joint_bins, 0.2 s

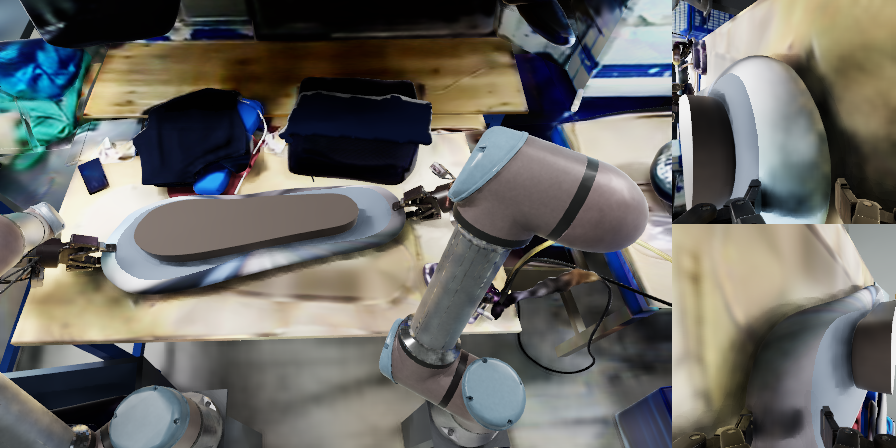R joints 57 -67 120 -107 -41 -43, 504 -235 46, 10 84 -54, 6 53 84, 55. L joints 127 -57 103 -101 -139 43, 429 540 43, 16 -83 -53, -10 52 -85, 61. Camera -103 -20 1004, 52 -3 -86, -7 -100 -1

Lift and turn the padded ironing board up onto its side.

129 129 127 129 127 128 46 128 128 128 128 128 128 62
